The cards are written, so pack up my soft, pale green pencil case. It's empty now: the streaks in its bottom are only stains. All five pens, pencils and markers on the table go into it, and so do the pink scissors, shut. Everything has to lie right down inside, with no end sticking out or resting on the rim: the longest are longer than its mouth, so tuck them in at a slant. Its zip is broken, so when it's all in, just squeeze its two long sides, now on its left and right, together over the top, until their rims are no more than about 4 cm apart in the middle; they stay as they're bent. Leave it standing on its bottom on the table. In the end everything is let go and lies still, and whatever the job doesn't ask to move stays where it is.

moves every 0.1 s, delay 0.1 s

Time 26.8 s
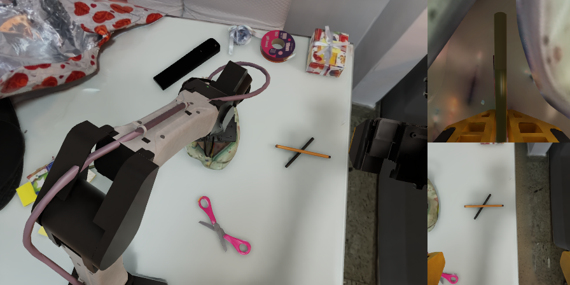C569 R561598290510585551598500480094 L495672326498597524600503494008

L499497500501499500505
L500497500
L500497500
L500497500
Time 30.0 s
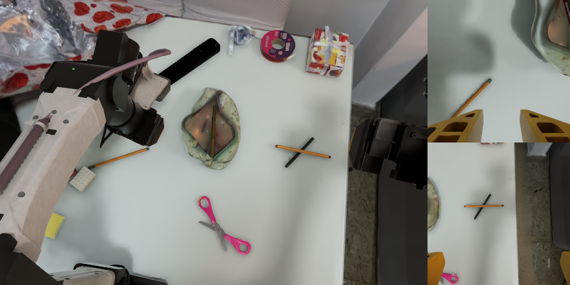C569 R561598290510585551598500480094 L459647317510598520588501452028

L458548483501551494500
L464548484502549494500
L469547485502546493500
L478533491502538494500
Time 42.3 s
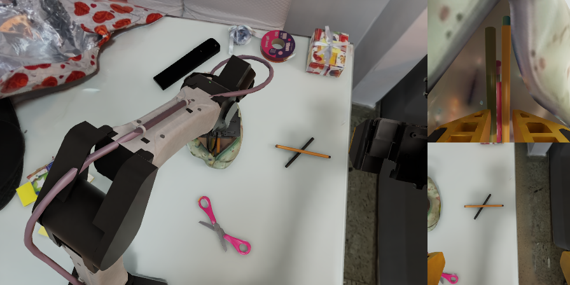C569 R561598290510585551598500480094 L498670328501597525600500496015

L493504497499499503500
L493504497499499503500
L494504497499499503500
L494504497
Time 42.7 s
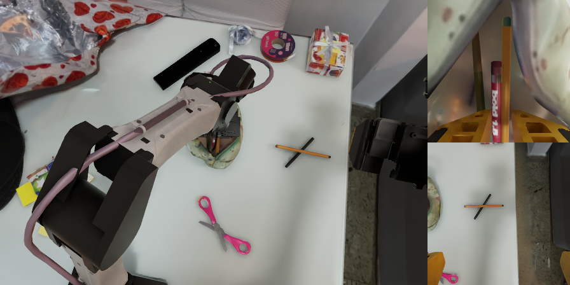C569 R561598290510585551598500480094 L498670328500597526600501496015

L496504497
L497503497
L497503497
L498503497
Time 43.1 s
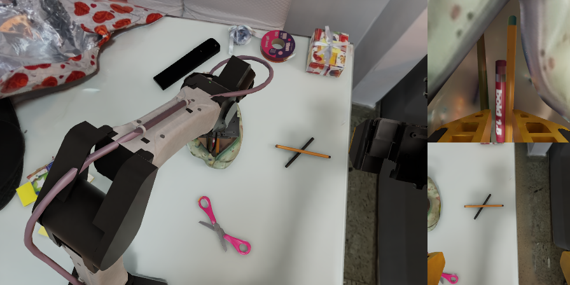C569 R561598290510585551598500480094 L497670328499597526600502497015

L499502498
hold
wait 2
R501514506498492500494 L499492501500501498500
R501528512497484501494 L498484502500502496500
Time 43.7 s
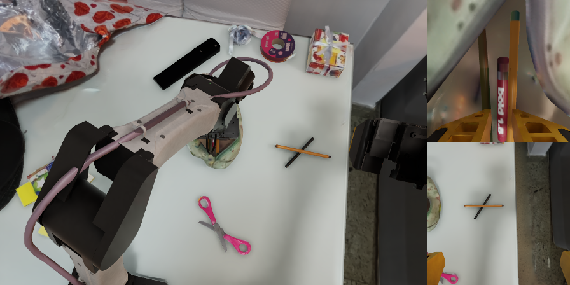C569 R561598290510585552598500481092 L496670327498597524600503497015

R499543516495473500487 L499474503499503495500
R497549517494465500490 L502463504499503495500
R495550517495460499485 L506441509500503494500
R494549517496458498489 L509425513502503492500
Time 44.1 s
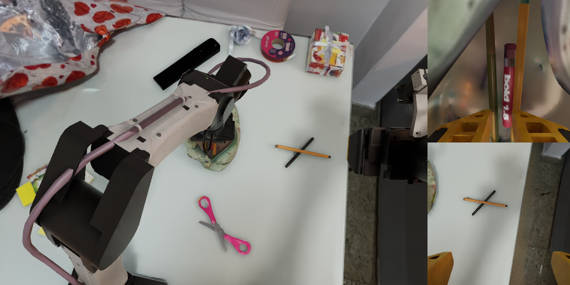C569 R562610295499588548600499503077 L493668323495599516600506496015

R493548517497457498485 L497431519505508485500
R494548517498457498490 L484446522507513479500
R493543521499456497486 L467466523507520474494
R492539523501455496490 L462479522508526470494
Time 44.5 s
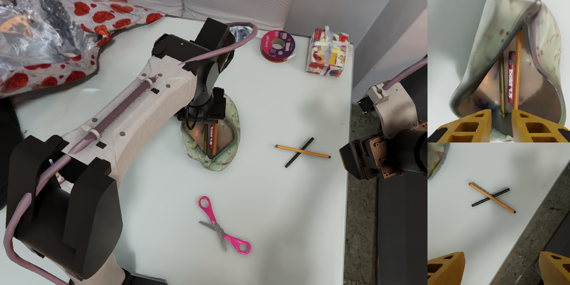C569 R561626301483590539591499542057 L488652329506598517600496493013

R493539523501455497485 L461489522508531467500
R494540523501455497489 L465492522509534466500
R496540519500455496485 L472491523511534466500
R497539514498456495490 L476492524512533466500
